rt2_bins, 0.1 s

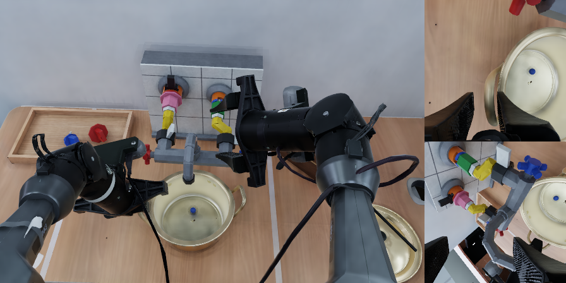R 275 -32 237, 48 62 -62, -70 -16 -69, 70. L 214 121 84, 28 -21 -94, 14 -95 26, 27. Camera -133 -41 702, 64 4 -77, 6 -100 0

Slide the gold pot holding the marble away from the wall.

0 128 124 131 117 118 132 6 128 129 140 129 127 127 176
